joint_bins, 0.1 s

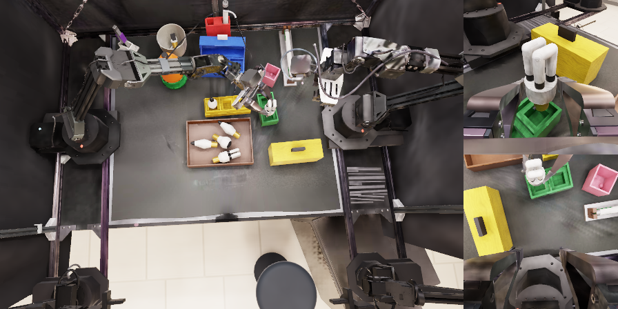R joints -7 -37 31 -1 88 2, 32 -281 253, 2 15 -99, 99 -16 0, 40. L joints 20 43 -11 -85 50 111, 42 -166 113, -59 -72 -36, -77 64 -1, 36. Camera -287 -21 1020, 19 -1 -98, -6 -100 0

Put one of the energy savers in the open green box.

128 128 128 128 128 128 150 128 129 129 127 128 129 0
